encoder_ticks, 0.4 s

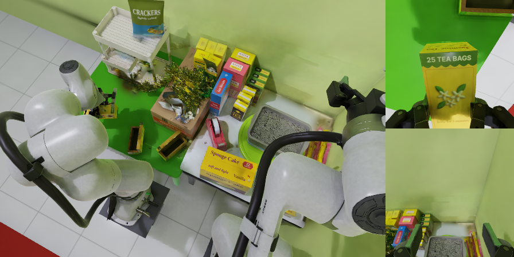R joints 0 -61 -4 -130 0 134 -2, 370 -290 741, 91 0 -42, 0 -100 0, 91. L joints 24 -15 28 -157 13 142 107, 244 551 135, -1 0 -100, -89 -45 1, 54. Camera -68 -78 1239, 35 17 -92, 43 -90 0
2054,1350,1998,570,2045,3571,2028,91,2325,1872,2369,265,2191,3665,3263,54

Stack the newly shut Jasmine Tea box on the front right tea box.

2054,1350,1998,570,2045,3571,2028,91,2317,1833,2349,252,2197,3642,3223,54
